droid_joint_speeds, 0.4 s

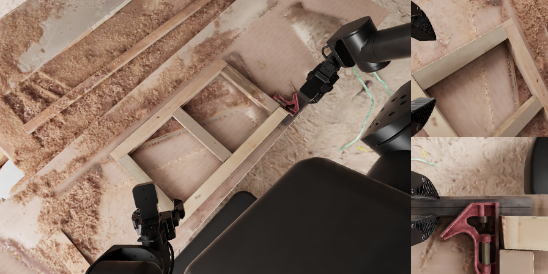R joints -10 -81 63 -74 4 -8 30, 193 -588 13, 1 0 -100, 100 0 1, 23. L joints 7 20 -27 -134 36 85 26, 287 55 119, 40 -26 -88, -55 -83 -1, 83. Camera 139 22 940, 23 -24 -94, -73 -69 0

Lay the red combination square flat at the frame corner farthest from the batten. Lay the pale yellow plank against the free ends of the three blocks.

[0.00, 0.00, 0.00, 0.00, 0.00, 0.00, 0.00, 1.00, 0.04, -0.05, 0.08, -0.01, 0.01, 0.02, 0.03, 0.19]
